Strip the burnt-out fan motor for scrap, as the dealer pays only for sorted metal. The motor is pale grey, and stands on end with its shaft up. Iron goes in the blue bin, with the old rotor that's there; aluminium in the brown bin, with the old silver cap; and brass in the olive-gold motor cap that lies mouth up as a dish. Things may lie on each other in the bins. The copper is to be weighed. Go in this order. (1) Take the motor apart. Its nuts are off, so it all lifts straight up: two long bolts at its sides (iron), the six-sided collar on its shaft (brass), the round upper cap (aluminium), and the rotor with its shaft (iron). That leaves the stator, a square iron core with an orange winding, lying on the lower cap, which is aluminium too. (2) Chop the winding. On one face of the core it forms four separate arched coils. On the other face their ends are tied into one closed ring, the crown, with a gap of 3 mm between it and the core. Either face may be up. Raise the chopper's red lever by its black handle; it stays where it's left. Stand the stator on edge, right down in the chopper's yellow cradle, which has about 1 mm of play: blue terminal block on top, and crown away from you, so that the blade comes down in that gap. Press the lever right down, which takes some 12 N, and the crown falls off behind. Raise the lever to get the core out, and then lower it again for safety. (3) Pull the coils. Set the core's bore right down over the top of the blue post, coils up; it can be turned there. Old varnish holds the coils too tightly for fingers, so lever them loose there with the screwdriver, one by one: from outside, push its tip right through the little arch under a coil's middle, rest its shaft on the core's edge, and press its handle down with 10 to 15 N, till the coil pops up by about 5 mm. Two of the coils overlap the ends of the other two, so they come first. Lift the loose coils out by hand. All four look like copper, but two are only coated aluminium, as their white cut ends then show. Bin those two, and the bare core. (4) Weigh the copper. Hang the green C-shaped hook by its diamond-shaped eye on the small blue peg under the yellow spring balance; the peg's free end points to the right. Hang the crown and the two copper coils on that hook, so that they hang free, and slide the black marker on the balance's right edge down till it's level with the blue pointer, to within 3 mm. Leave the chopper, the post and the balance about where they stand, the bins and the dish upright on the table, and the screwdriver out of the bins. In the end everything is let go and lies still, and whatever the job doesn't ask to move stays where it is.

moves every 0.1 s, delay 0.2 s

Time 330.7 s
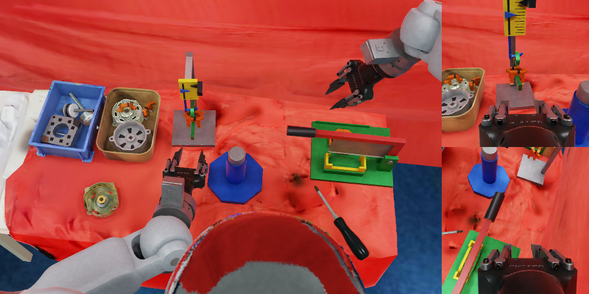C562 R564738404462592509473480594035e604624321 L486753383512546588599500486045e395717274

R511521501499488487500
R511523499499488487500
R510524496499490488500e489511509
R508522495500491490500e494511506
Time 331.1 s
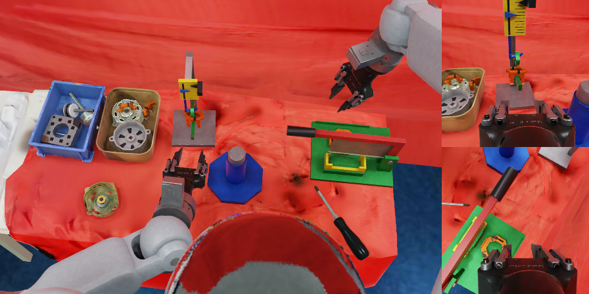C562 R569747405480598503454488588035e596626326 L486753383512546588599500486045e395717274

R503517496500493493500
R501514495499495495500
R503513495499496495500
R504511495499497496500
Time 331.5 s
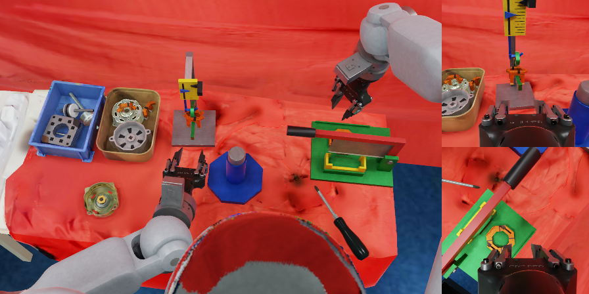C562 R572753404491600502444494582035e593629329 L486753383512546588599500486045e395717274

R502509496500497497500e506509500
R502508497500498497500e509510499
R498507496499499499500
R499506497500498499500
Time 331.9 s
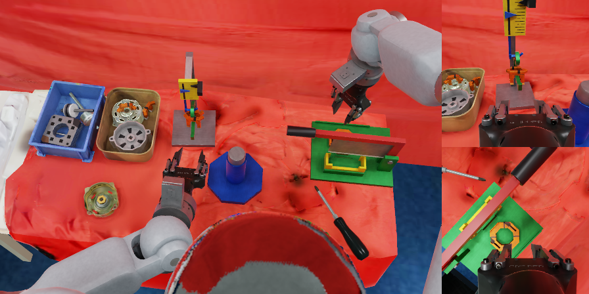C562 R574757403497600501440497580035e592631330 L486753383512546588599500486045e395717274

R501506497500498498500
R501506497499498498500
R501504498e504506500
R501502499e506505499
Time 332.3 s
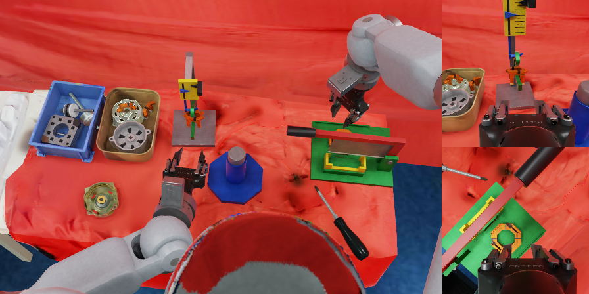C562 R573759402499600501438498578035e593633330 L486753383512546588599500486045e395717274

hold
hold
hold
hold
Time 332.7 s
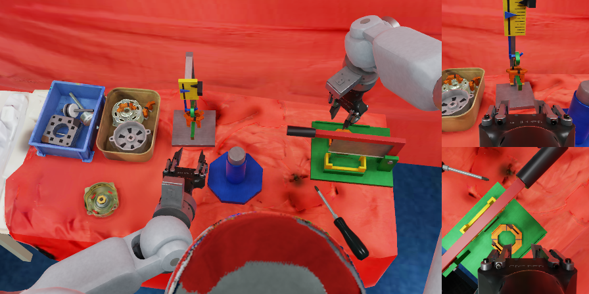C562 R573759401499600501437499578035e594634330 L486753383512546588599500486045e392714274

R502511499 L488495499501508500500
R502522498 L476489499502516499500
R501526497 L467484501503518500500
R501524498499501499500 L470484500503518499500
R501519499e502519502 L470485500502518500500
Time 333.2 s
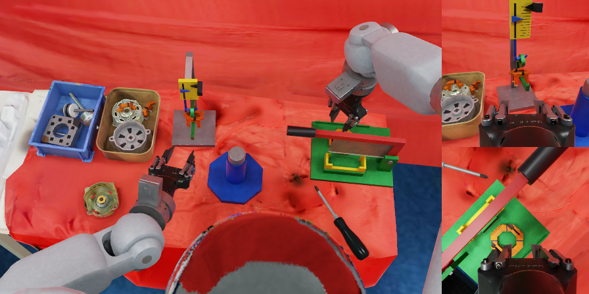C562 R574766401499600501438499578035e594638330 L478750382530544585595499467045e379695275

R500517500e505518500 L468488501502518501500
R498509500500500501466 L466488502503518500500
R499502500500500500466 L465490501502517500500
R500490501500500500478 L463491502502517501500
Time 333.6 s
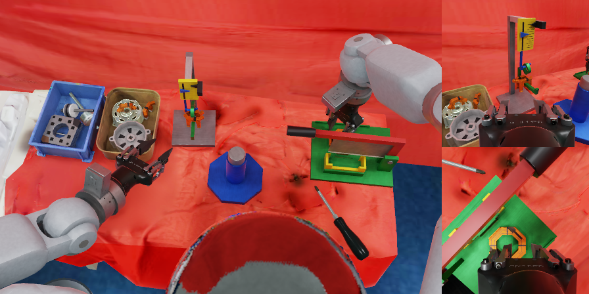C562 R574773401500600500438500579023e594643331 L467743381554540574581498442045e367663278

R500483501500500500488 L467491503503516501500
R499485502501500501488e509494495 L474497504502509501500
R498485501501500501488e510495495 L482499503501506501500
R498484499 L488497501501506500500
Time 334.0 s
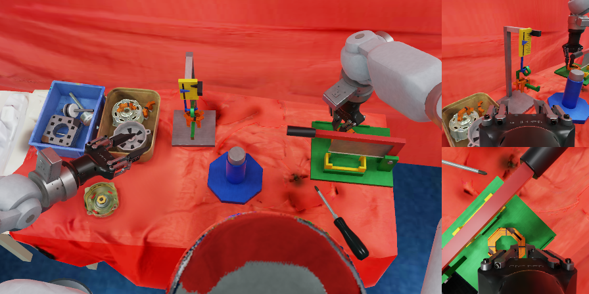C562 R575768401501600500438500579013e595642330 L456739381569538562567500426045e367645282

R498482501 L487495504501505500500
R499484501 L489496503501504500500
R498488500 L491496504501503501500
R498491500 L493497503501502500500
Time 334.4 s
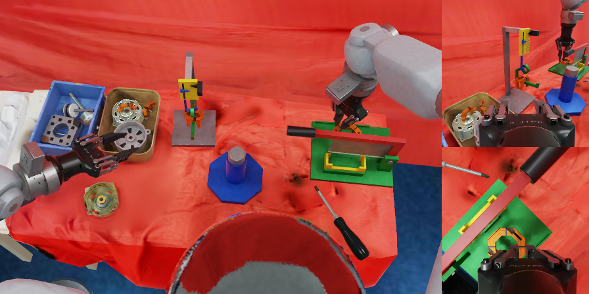C562 R575763401500600500438500579013e597639329 L452738380574538556560500420045e367643282

R498492500 L494496503501502500500
R499493501e505501498 L495498502
R499493501e505502498 L496498502501501500500
R498495500 L496498501501502500500
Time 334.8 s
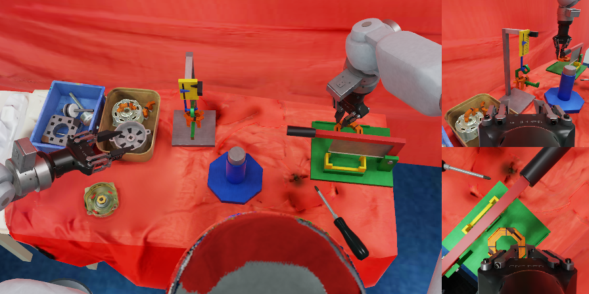C562 R574760401500600500438500579013e598637328 L450737381576538554558500418045e367643282

R499495499 L496498502
R499495500 L497497503501501500500
R499496501 L499498501
R499498501 L499499502
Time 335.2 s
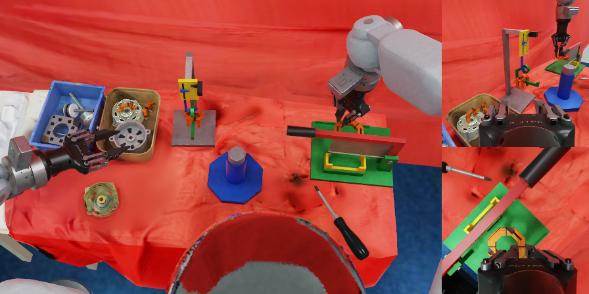C562 R574758401500600500438500579013e600637328 L449736381577538552556501417045e367643282

R499498501
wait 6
R490492502503493496490
R480484504506487493490
R471481503507484492490
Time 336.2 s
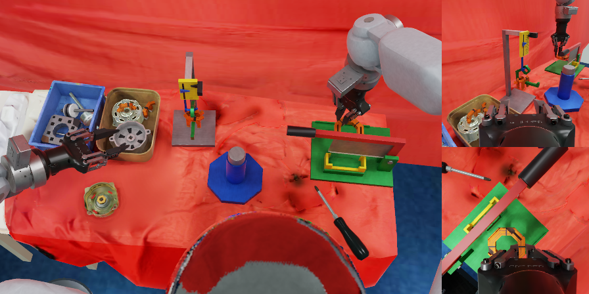C562 R574757402502600502436500577013e598635328 L449736381577537552556501417045e367643282

R474482502506484491490
R475483502506484491490
R475482503507484492490e491488500
R475483502507484492490e494491499
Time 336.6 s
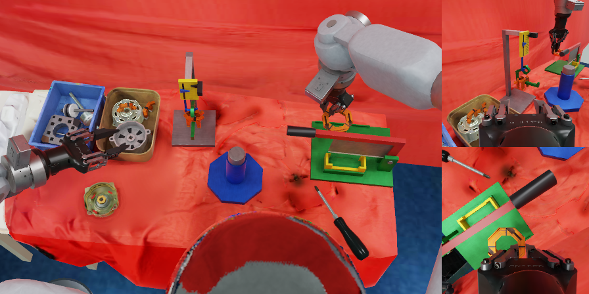C562 R562748404512598515420501560013e593627328 L449736381577537552556501417045e367643282

R472483502506484492490
R473483502507484491490
R473484502507484492490
R475487499506485492490e495498501
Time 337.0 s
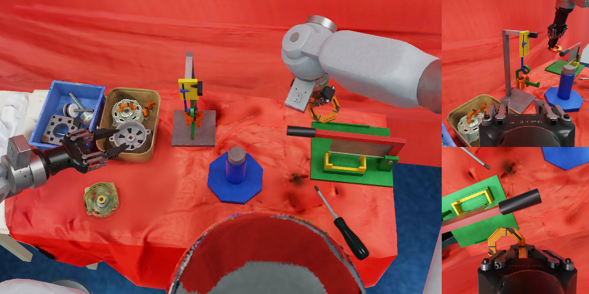C562 R552740406520594529409507541013e588622328 L449736381577537552556501417045e367643282

R476489499507485491490e498502502
R471493495506485493490
R472495493506484493490
R473493495507484492490e494503503
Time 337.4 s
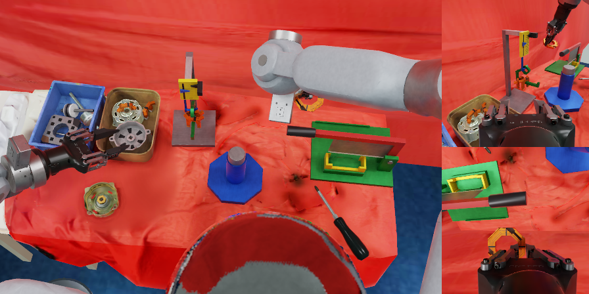C562 R542735406523587543403515521013e584620329 L449736381577537552556501417045e367643282

R476496493506485491490e497509505
R472501489505486493490
R472501489506485493490
R473502489506485492490e493511506
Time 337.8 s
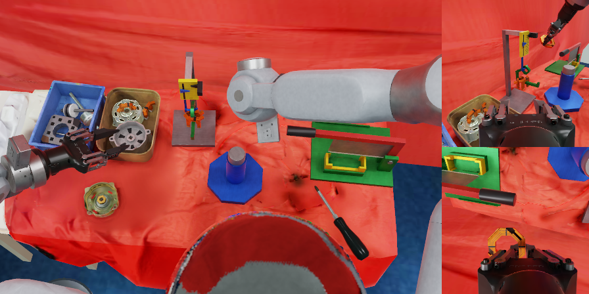C562 R532732405522579557403526502013e580621330 L449736381577537552556501417045e367643282

R475503489506486492490e496516507
R473510484504486493490
R473509484505485492490
R474510483506485492490e491518507
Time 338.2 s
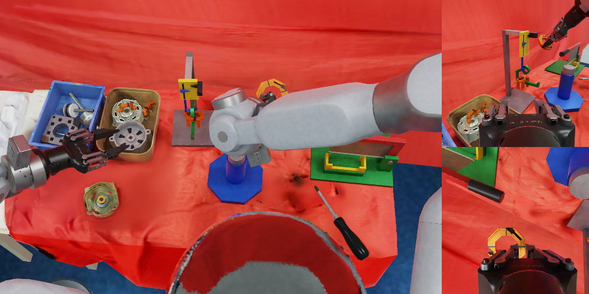C562 R521732402518571569408537485013e576625332 L449736381577537552556501417045e367643282

R475512482506486492490e501533510
R474518478504486493490
R473518478504486493490
R474518477504486493490e503546507
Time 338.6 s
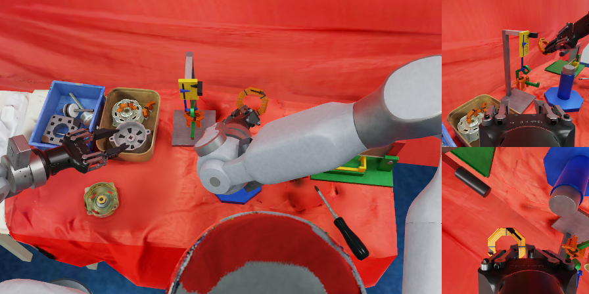C562 R511735396510561579418550472013e573634335 L449736381577537552556501417045e367643282

R473520476504486493490e504550505
R475520476504487493490
R474520476504487493490
R473519476505486493490e502549497
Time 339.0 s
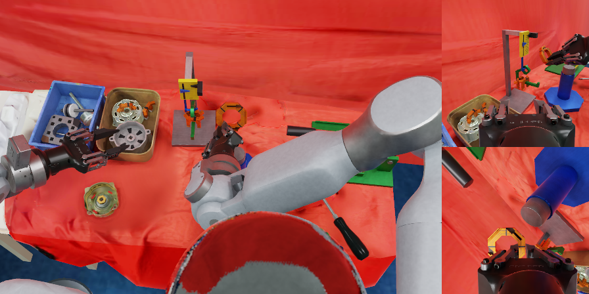C562 R500740389500553585432562461013e573651337 L449736381577537552556501417045e367643282

R474520476505486493490e503549495
R476520476504487493490
R479518479504488494490
R486512487503492496490e504529493
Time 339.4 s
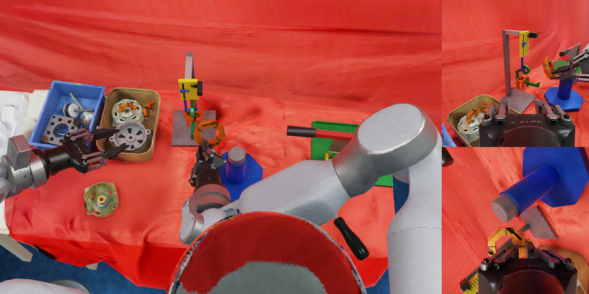C562 R489746380488546588448572455013e573667336 L449736381577537552556501417045e367643282

R489513491502494496490e505526493
R489513493502494497490
R490513493502494497490
R495511499501497498490e504517494
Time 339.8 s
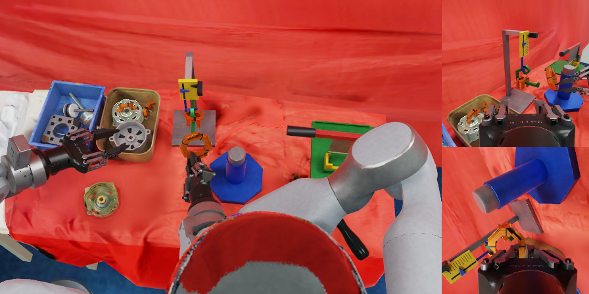C562 R483750376480542588457577453013e573676334 L449736381577537552556501417045e367643282

R498509504e509519492
R502508506
R501506505
R500505504
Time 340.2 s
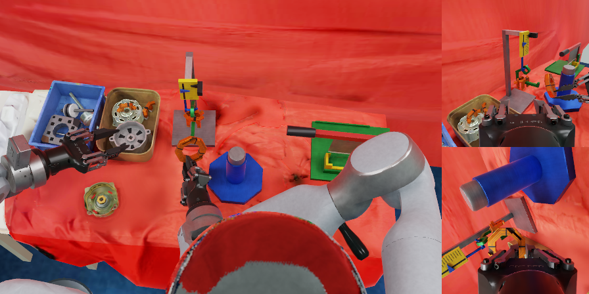C562 R481753377478542588460579453013e574681332 L449736381577537552556501417045e367643282

R500506503e507513494
R499506502e508515493
R502507502
R501503501
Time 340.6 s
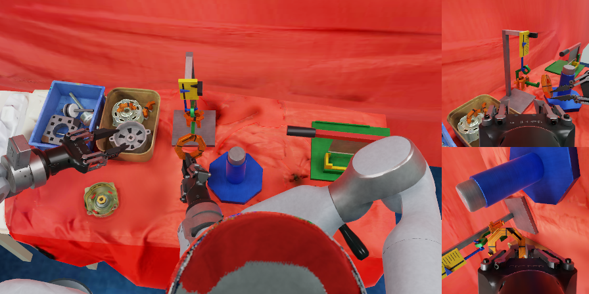C562 R481755379478542588460579453013e575683331 L449736381577537552556501417045e367643282

R500501500
hold
hold
R500502506
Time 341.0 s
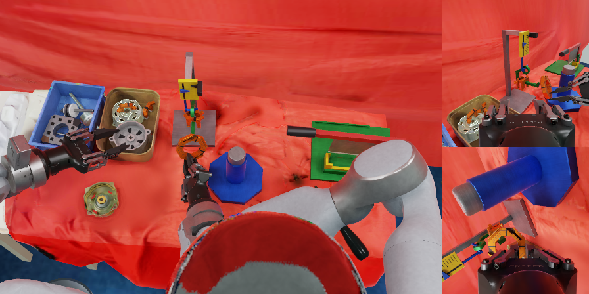C562 R481756380479542588460579453013e575684331 L449736381577537552556501417045e367643282

R501503513501499500490
R502502517
R503503517
R502504515e502503498
R501505514e502506497
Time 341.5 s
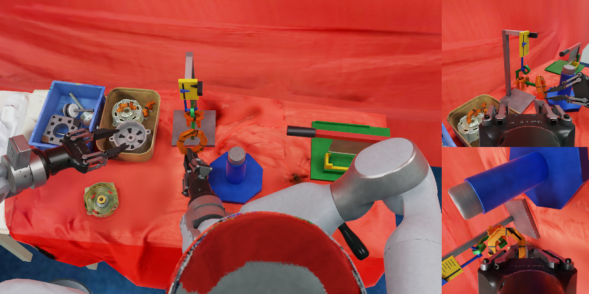C562 R482757385478542588460579453013e576683331 L449736381577537552556501417045e367643282

R503508513
R502506513
R501504510
R500503508
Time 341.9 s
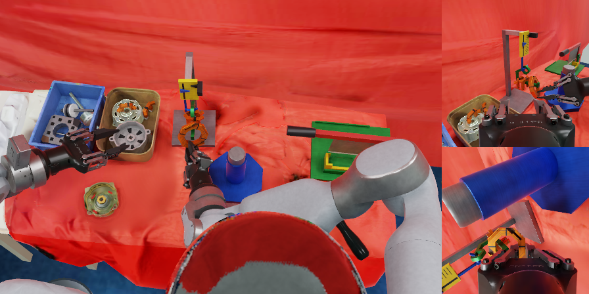C562 R482759391478541588460579453013e576684331 L449736381577537552556501417045e367643282

R500506504
R500507502e500510496
R500510499e501512495
R501512498
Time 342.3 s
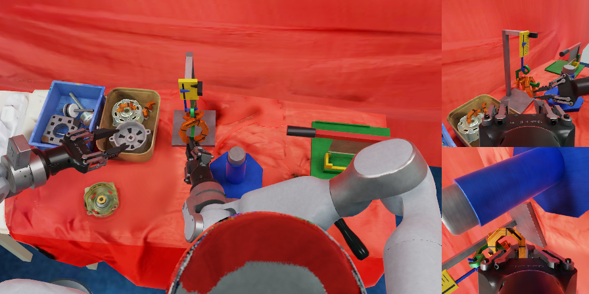C562 R482761393478540589460579454013e575685330 L449736381577537552556501417045e367643282

R501507499500500499514
R500504498500500499509
R499502498500500500506
R500502499
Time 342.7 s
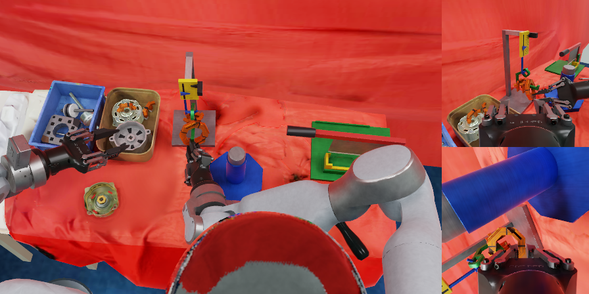C562 R482763393478541589461580454021e575687329 L449736381577537552556501417045e367643282

hold
hold
R501499494
R502497490
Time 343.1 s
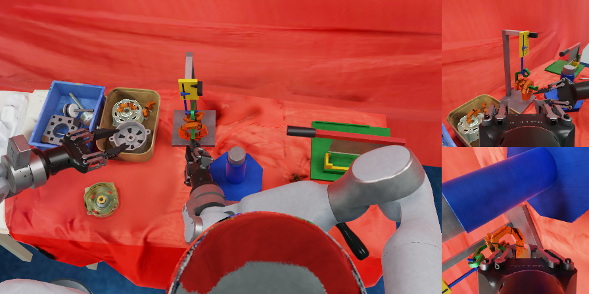C562 R482763393479541589460580454021e575687329 L449736381577537552556501417045e367643282

R502497487
R502497487
R502496485
R503496484
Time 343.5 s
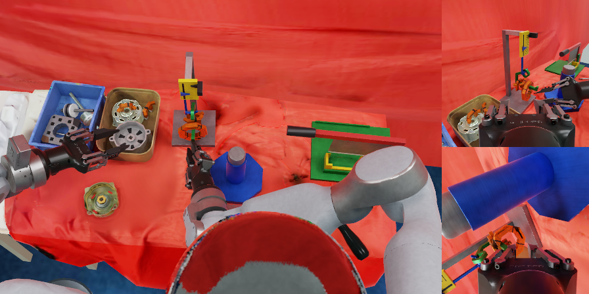C562 R483761389478540589460580455021e577687329 L449736381577537552556501417045e367643282

R502497487
R502498489
R502498491e506505496
R501499491e506506496
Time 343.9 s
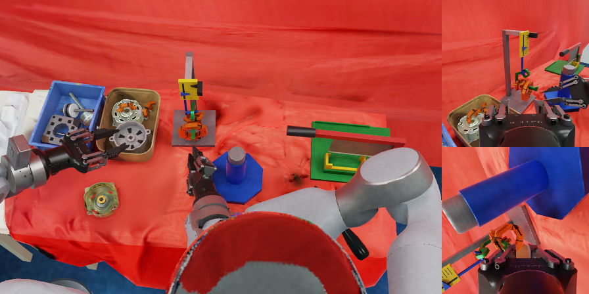C562 R484759385478540589460580455021e579688328 L449736381577537552556501417045e367643282

R501499492
R501498493
R501498493
R501498493
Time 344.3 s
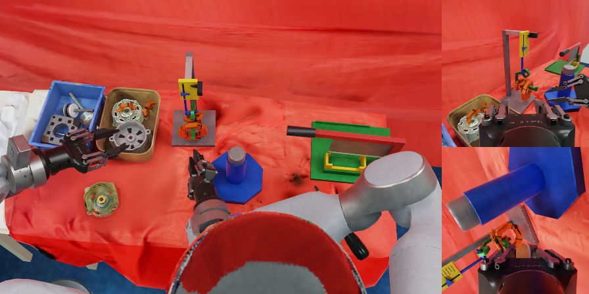C562 R485759382478540589460580454021e580689327 L449736381577537552556501417045e367643282

R501500494
R501501497
R501502498
R500502498
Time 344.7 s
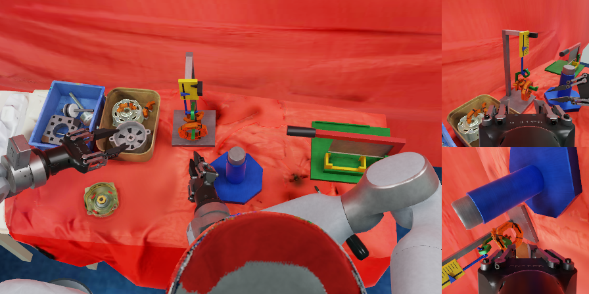C562 R485758381478540589460580454021e582689327 L449736381577537552556501417045e367643282

R500501499
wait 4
R503483503496503506500
R505465508493506512500
R504451513494507515491
R504452511494507515491e515475505
R505453510494508515491e512471507
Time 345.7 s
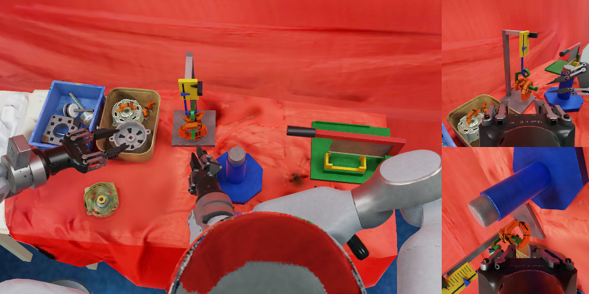C562 R487747383479545587447570451019e587685327 L449736381577537552556501417045e367643282

R504450512495507514495
R504452512495507514500
R505453512495507515500
R505452511494508515500e512469503
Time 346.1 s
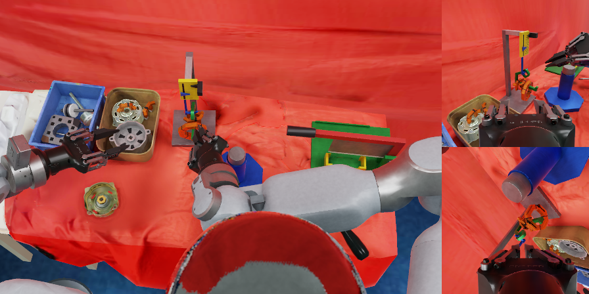C562 R489730387479550584429552452008e592675329 L449736381577537552556501417045e367643282

R506452512494508515500e510462505
R505450515497507514492
R506457513495507513492
R501478512497504508500e504484500
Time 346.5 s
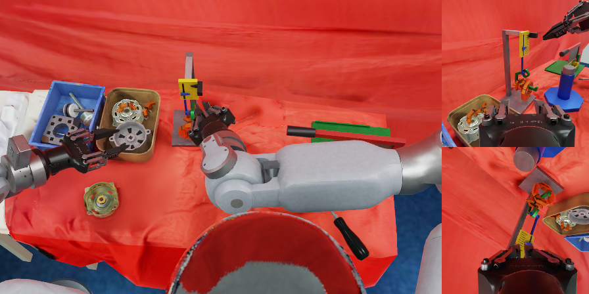C562 R491712392477553581415530457003e597667329 L449736381577537552556501417045e367643282

R499494514500502504500e500487502
R500506510
R500505508
R499505506
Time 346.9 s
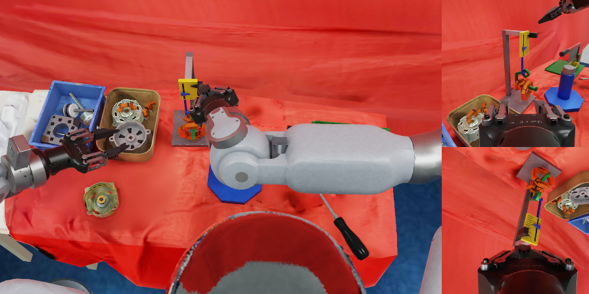C562 R491707396476554580412522459000e598662329 L449736381577537552556501417045e367643282

R499505506
R499506505
R499505505
R499506504
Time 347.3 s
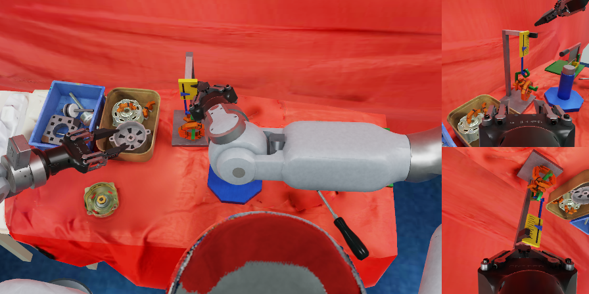C562 R491708398476554581412522459000e597663329 L449736381577537552556501417045e367643282

R499505504
R500503502e499496501
Re499495501
hold
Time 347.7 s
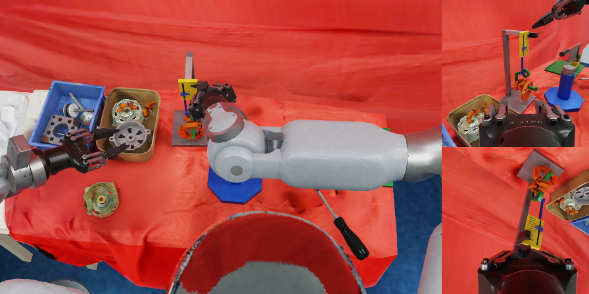C562 R490710399476554580411522459000e597663330 L449736381577537552556501417045e367643282

hold
hold
R500505500
R500510500
R500514500
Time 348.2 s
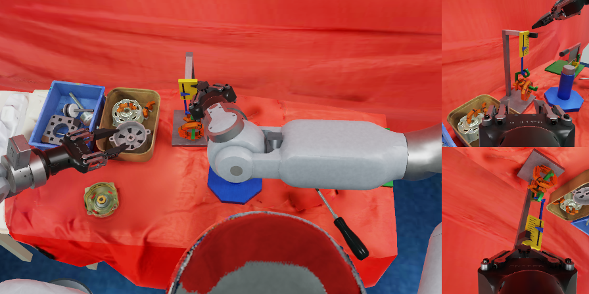C562 R490710399476554581411522459000e597662330 L449736381577537552556501417045e367643282

R500514500
R500509500
R501509499
R501509499
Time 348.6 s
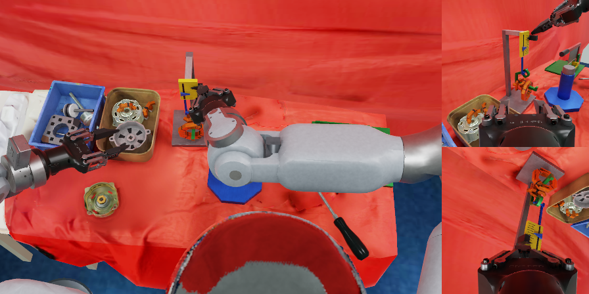C562 R490714399476554581411522459000e596664330 L449736381577537552556501417045e367643282

R501510499
R501507500
R501507500
R501507500
